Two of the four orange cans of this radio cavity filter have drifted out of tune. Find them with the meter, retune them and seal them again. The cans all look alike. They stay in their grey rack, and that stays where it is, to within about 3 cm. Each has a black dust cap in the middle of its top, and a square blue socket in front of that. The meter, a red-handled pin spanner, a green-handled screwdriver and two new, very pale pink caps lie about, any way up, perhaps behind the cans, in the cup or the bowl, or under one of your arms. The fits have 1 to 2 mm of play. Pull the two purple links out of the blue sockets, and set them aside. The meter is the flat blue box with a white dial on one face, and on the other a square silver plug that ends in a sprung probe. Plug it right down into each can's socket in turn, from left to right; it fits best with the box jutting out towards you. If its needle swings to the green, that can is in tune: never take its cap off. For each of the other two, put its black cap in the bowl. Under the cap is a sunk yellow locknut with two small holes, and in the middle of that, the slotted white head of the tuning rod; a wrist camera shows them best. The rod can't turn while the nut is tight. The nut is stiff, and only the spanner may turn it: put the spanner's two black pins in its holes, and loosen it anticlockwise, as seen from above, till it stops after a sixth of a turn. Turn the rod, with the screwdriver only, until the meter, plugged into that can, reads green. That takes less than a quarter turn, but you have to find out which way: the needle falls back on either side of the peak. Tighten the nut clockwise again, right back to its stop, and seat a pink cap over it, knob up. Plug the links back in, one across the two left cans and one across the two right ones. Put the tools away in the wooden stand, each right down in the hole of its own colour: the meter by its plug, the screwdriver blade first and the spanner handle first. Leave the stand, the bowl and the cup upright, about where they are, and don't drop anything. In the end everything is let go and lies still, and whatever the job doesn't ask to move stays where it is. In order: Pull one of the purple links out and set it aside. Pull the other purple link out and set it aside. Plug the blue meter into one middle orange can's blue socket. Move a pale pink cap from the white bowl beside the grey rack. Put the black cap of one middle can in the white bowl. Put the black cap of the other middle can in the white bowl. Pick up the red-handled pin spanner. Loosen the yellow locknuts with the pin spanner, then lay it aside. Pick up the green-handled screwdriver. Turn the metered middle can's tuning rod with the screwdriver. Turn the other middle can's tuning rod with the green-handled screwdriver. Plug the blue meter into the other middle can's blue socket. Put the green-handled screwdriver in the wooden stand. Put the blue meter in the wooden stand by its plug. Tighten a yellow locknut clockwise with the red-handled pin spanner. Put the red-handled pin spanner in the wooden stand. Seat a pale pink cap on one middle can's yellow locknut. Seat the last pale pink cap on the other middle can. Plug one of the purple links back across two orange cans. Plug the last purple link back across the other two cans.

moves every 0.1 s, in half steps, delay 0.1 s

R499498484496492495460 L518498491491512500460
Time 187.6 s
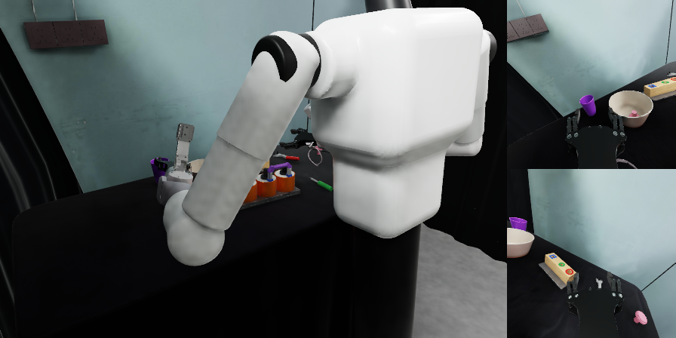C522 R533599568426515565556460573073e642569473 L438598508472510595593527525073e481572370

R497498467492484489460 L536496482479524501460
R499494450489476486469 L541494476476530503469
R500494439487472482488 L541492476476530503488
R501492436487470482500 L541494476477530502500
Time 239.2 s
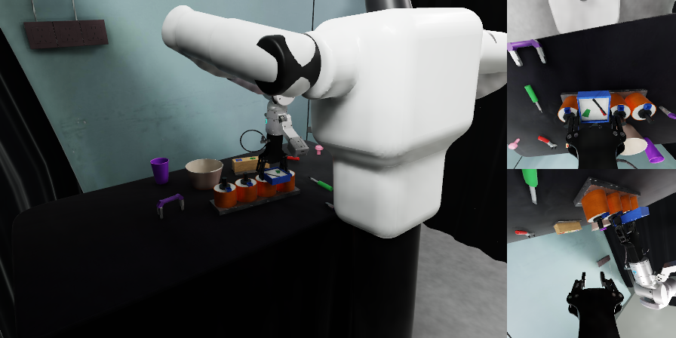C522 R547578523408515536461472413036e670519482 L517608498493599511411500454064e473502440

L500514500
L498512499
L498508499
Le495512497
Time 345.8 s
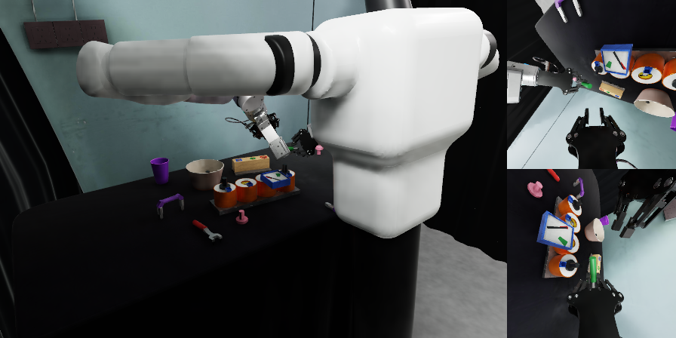C522 R529593520418546533473417549015e654524497 L516575505524561575416552485028e446515398

R474488494488514532490
R475490492486514531490
R474490494484512532490
R477490493484510532490
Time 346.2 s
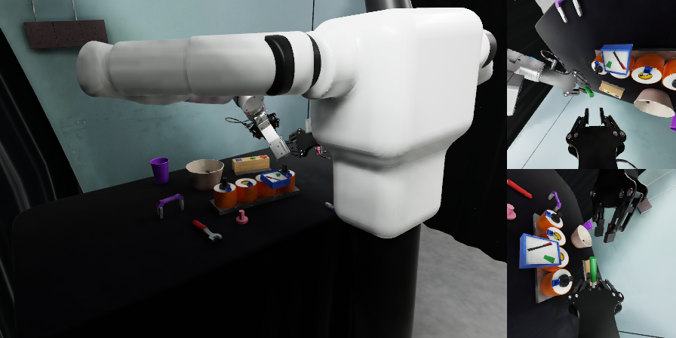C522 R525591520413531538496418557015e652529497 L516575505524561575416552485028e446515398

R479492496488510528490
R484496496493506519490
R484496496492504516490
R485492499492506521490
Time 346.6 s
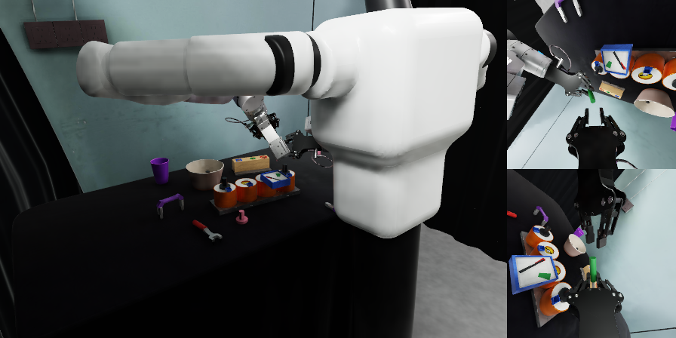C522 R522589519411518541513423563015e649535497 L516575505524561575416552485028e446515398

R483492498491506522490
R486498497493502514490
R489498499495502511490
R491494500495504513490
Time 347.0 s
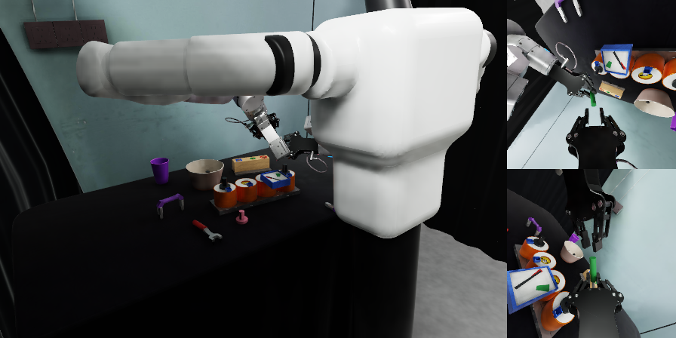C522 R519588518410509543524429566015e646539497 L516575505524561575416552485028e446515398

R492496498495502509490
R494498499
R496496503
R497498501e503508495
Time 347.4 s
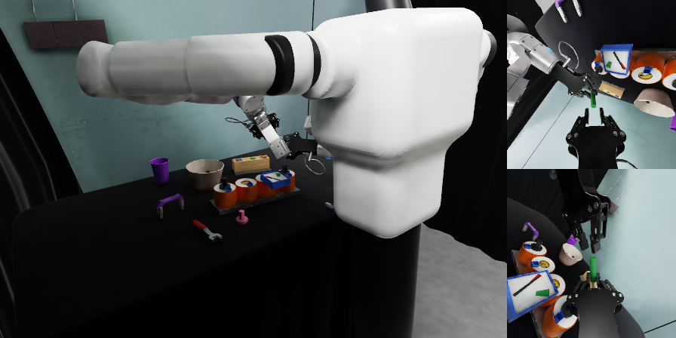C522 R518588518410506544528432567015e645541497 L516575505524561575416552485028e446515398

R497498501e503508495
hold
hold
hold
